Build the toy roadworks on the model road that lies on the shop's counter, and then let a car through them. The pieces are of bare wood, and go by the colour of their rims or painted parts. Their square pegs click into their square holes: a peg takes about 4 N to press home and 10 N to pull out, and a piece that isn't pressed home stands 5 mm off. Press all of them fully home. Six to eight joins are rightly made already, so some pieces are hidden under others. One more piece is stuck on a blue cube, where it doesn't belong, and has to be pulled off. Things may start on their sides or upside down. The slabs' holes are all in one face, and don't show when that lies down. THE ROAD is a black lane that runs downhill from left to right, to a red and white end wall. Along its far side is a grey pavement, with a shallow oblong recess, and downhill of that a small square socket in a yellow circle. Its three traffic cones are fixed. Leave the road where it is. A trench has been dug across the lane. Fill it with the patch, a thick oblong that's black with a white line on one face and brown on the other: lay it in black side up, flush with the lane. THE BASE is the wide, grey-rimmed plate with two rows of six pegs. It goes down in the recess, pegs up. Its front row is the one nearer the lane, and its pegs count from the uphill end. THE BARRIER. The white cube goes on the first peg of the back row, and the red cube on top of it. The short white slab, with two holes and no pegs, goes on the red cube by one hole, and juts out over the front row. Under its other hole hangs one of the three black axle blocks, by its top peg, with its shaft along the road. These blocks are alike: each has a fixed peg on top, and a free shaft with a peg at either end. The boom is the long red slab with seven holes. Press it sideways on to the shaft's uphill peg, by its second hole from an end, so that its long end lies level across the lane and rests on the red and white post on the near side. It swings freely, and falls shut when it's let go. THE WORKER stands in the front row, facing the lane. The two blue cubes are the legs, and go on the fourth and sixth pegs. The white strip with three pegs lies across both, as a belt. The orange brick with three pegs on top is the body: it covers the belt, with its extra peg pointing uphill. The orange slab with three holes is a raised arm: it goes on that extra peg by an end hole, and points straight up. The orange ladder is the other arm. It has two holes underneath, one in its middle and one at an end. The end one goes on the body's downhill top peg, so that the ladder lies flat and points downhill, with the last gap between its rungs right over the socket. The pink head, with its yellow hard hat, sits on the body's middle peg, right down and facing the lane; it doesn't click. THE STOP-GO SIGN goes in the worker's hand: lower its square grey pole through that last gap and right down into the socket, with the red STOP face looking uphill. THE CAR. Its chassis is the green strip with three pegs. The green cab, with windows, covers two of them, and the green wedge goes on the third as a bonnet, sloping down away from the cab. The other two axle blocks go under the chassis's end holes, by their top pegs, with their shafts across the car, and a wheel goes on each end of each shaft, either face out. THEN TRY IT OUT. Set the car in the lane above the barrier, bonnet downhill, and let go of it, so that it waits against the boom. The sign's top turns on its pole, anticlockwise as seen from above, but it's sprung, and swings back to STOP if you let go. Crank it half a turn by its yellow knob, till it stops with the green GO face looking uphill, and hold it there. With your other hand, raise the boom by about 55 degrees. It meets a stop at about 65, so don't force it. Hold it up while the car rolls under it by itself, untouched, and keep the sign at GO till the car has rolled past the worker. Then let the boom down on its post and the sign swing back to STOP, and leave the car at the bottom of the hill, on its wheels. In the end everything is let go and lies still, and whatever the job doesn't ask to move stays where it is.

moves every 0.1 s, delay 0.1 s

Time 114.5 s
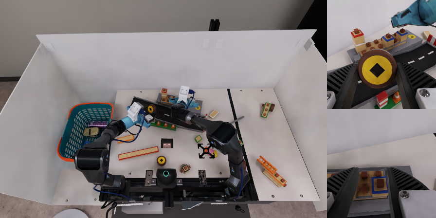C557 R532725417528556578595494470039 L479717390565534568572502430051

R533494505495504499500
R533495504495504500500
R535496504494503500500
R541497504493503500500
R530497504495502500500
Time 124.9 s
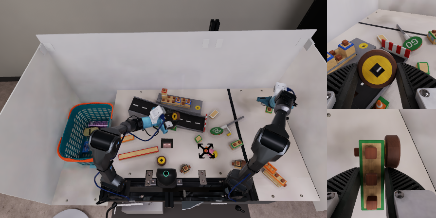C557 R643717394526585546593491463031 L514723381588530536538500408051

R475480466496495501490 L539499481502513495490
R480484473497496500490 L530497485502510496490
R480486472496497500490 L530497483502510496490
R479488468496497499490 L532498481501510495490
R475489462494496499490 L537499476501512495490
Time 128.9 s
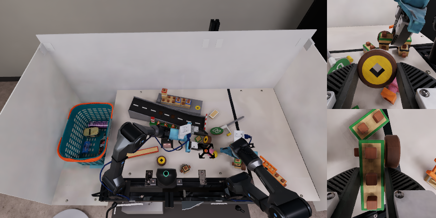C557 R593739332530593522594475477031 L554730349598518488488501401051

R502502498
R502502498
R502503498
R502502498
R502502498
hold
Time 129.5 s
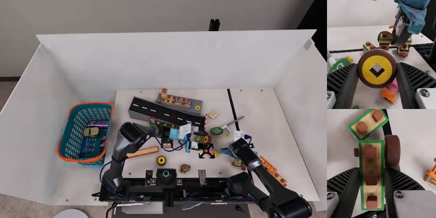C557 R593739331530593521594474478031 L554730349598518488488501401051

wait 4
R501503500
R502505499
R502507499
R503507499
R502504500
R501502500
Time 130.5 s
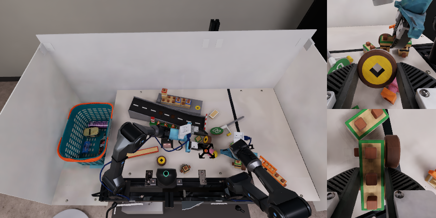C557 R594742331531593521594474478031 L554730349598518488488501401051

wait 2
R501502500
R502504500
R502506500
R502506500
R502504500
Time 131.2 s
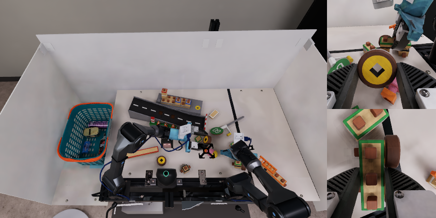C557 R594743330531593521594474478031 L554730349598518488488501401051

R501502500
hold
hold
hold
R502504496498501500490
R503508493497501499490
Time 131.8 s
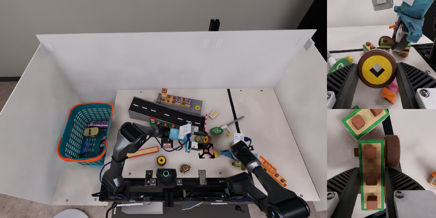C557 R594744330531593521594474478031 L554730349598518488488501401051

R504511489495502499490
R505514487494502499490
R504512487494502499490
R503509488495502500490
R503509486495502500490
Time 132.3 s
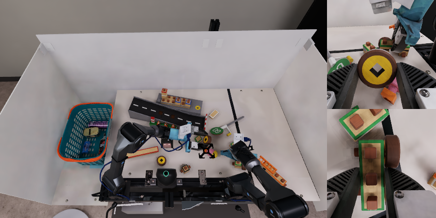C557 R595745331531593521594473478031 L554730349598518488488501401051

R502504493498501500490
R500499500500501501490
hold
hold
R498500499
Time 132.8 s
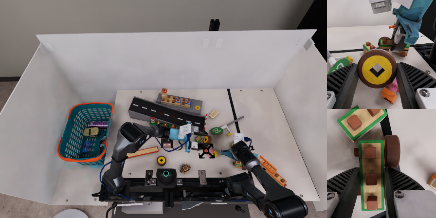C557 R596745331531593520594473478031 L554730349598518488488501401051

R498500499
R498500499
R498500499
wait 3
R499493498500501502490 L494494504506500499490
R500485496500502503490 L489489509513500498490
R498478495502503509490 L484484512520500498490
R498474493504505513490 L480481514523500498490
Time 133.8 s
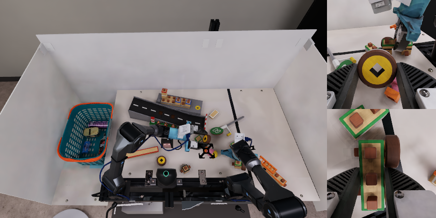C557 R594744330528594518594477476031 L553728350598517489488509401051

R494469501509505516490 L479482513524501499490
R489465509513504516490 L480484512524501499490
R486463519515503515490 L482488511522500500490
R485462526515502514490 L483490509520500501490
R488468524513501510490 L486493507516500501490
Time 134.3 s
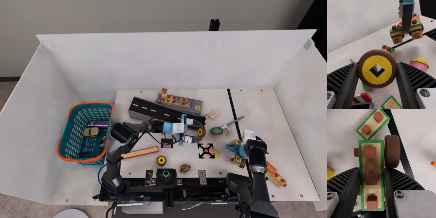C557 R591732332508596528594502466031 L546721356598517494487541410051

R486471526511500510490 L488494507515500501490
R483474529508499511490 L488495507515499502490
R481474532507498513490 L488495508516499502490
R477479533506496513490 L489496508516499502490
R473484532504493512490 L490497509516499502490
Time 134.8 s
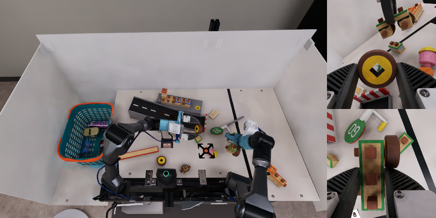C557 R583721343491591540592523468031 L541717360598518497487560421051

R470487532503492511490 L491497509515499502490
R466490531503488509490 L495498511516499502490
R465493530504485508490 L499499512517499503490
R471495524505487505490 L501499512515499502490
R473496520507486503490 L501499508510499502490
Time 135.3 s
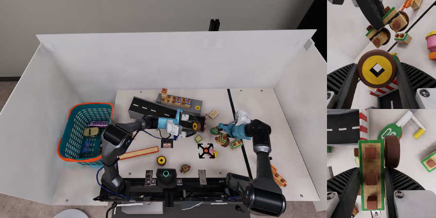C557 R570719353471588537591538481031 L540716363598520501485575436051

R476497516507485501490 L500500505505499501490
R478497514508485500490 L500501503
R481497512508486499490 L499501503
R485497511509488499490 L499501503
R488497509508489499490 L500501503
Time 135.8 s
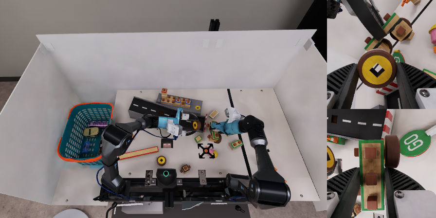C557 R560719358460585535591541503031 L540715364598520502485579441051

R490498508507491498490 L500501502
R493500505505493498490
R493500505506493498490
R493500504507492498490
R491500504508490498490
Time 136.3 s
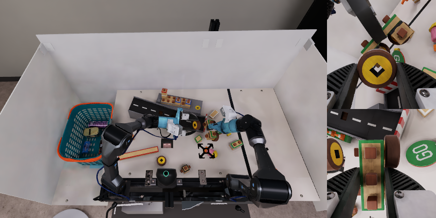C557 R557719359458583535591539515031 L540716365598521503485579441051

R493500504506492498490
R496499504505496499490
R498499503503499499490
R500500503
R500499502
